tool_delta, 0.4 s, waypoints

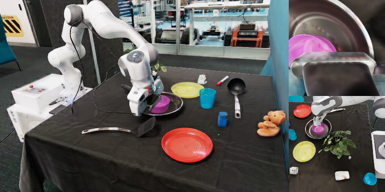R -3 495 836, 16 96 21, -62 26 -74, 5. Camera 533, -3 46 89, 100 7 0

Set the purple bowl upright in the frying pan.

R502503499502501501495
